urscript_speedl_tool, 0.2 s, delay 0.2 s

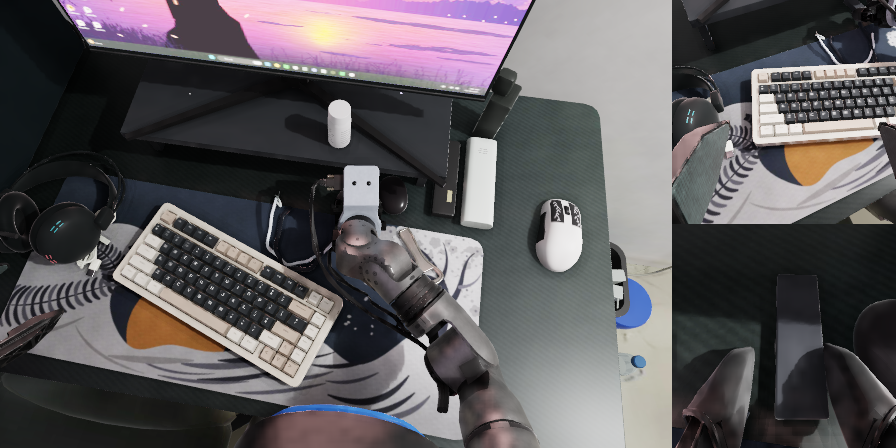R 35 659 314, 2 58 81, 100 -1 -2, 37. L -320 445 101, 48 57 67, 83 -3 -56, 82. Camera 670, 0 93 37, 100 0 0

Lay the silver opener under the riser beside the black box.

speedl(in_tool([-0.011, 0.033, -0.055, 0.19, -0.03, -0.11]), a=5) # right
rq_move(120) # right
speedl(in_tool([0.000, 0.000, 0.000, 0.00, 0.00, 0.00]), a=5) # left
rq_move(0) # left
